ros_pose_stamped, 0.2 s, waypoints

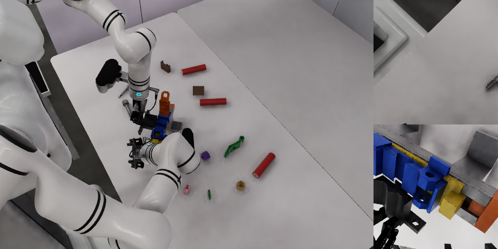R 223 -18 65, -20 64 -74, -36 -75 -55, 46. L 293 67 89, -9 9 -99, 72 69 0, 14. Camera 115 -540 935, 29 50 -82, 86 -51 0
right_pose: {position: {x: 0.2228, y: -0.0178, z: 0.0650}, orientation: {x: -0.923, y: 0.139, z: 0.157, w: 0.323}}
right_gripper: {position: 0.0460}
left_pose: {position: {x: 0.2931, y: 0.0666, z: 0.0895}, orientation: {x: -0.392, y: -0.918, z: -0.026, w: 0.059}}
left_gripper: {position: 0.0137}

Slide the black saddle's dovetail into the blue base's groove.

right_pose: {position: {x: 0.2229, y: -0.0179, z: 0.0651}, orientation: {x: -0.923, y: 0.140, z: 0.156, w: 0.323}}
right_gripper: {position: 0.0449}
left_pose: {position: {x: 0.2932, y: 0.0691, z: 0.0894}, orientation: {x: -0.390, y: -0.919, z: -0.028, w: 0.059}}
left_gripper: {position: 0.0005}
